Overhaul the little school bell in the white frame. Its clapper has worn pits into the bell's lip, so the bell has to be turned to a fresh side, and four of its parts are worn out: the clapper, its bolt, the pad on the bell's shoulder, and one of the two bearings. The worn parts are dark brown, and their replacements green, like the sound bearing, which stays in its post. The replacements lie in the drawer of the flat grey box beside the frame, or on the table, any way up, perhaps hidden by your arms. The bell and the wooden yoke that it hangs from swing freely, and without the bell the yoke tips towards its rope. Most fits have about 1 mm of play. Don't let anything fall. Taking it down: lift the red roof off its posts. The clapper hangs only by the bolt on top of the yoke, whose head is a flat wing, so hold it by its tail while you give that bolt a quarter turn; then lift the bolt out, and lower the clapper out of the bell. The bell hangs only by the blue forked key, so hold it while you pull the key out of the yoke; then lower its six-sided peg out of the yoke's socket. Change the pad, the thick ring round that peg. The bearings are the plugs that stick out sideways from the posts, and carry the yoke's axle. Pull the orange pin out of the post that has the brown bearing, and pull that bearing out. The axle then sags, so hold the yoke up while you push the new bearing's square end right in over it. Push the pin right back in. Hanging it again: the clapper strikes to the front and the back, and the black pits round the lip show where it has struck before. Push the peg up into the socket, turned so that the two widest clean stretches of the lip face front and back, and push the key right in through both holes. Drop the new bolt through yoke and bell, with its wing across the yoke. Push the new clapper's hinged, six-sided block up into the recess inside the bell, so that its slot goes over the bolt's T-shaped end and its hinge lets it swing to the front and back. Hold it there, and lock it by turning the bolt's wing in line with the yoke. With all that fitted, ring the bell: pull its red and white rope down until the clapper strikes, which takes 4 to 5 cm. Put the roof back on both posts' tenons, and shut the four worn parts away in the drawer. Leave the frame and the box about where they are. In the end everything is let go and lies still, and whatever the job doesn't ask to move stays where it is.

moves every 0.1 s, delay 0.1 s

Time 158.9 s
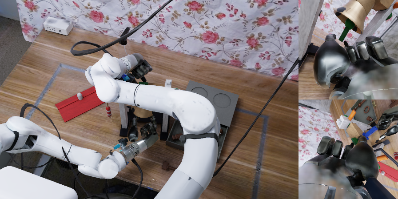C556 R493746433546588487482495402030e531678352 L493799430493480598600502508038e387750381

R509471479500499506500 L487490465
R516481463499498511500 L475481472e468500497
R523490451499499517500e558489449 L464474481500501498500e457495498
R524493448500500520500e560495437 L458475485
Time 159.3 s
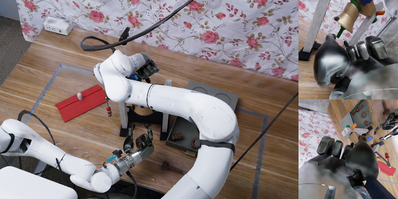C556 R498739422536592485483491402030e542672341 L487795417495480598600501506038e381750380

R528505450502502522500 L456475489499500499500
R526520454504504524500 L457472492
R520540464505505522500 L457471498500500498500e449481491
R515551473505506518500 L458472501500501498500e447479487
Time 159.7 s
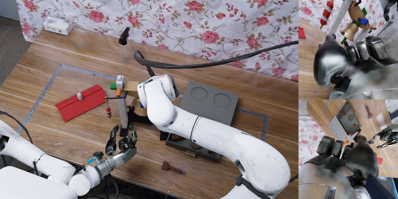C556 R509744404506599487482488402030e564680316 L471786411496482598600500504038e364745379

R510559480504506513500 L465481503
R508562484503506510500 L475487504
R505564486503505506500 L489490503
R504565486502505504500 L497493503
